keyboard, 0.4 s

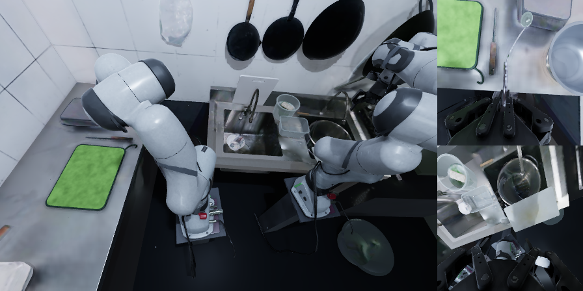R 754 607 634, -7 98 -16, 90 0 -44, 85. L -395 858 697, -20 98 3, -1 -3 100, 11. Camera 1274, 7 83 55, 100 -8 0

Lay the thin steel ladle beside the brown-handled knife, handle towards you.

R> x1 L> a22 f28 s1 q5 x11
